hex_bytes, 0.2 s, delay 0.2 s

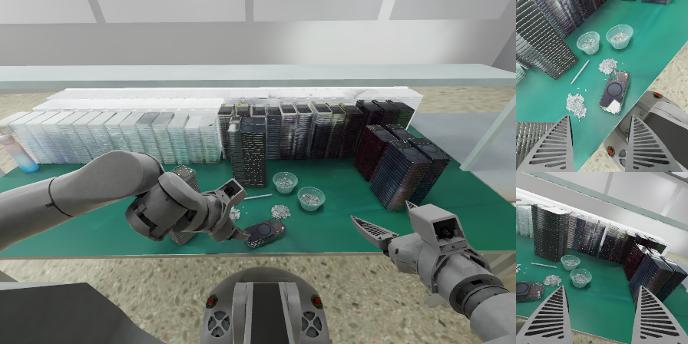R 298 396 331, 3 40 92, 95 -30 10, 119. L -70 508 389, 20 83 53, 68 27 -68, 100. Base. Camera 688, 0 63 78, 100 0 0

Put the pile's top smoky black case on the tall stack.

80080080080080080001F83A82487E79B77A844282800800800
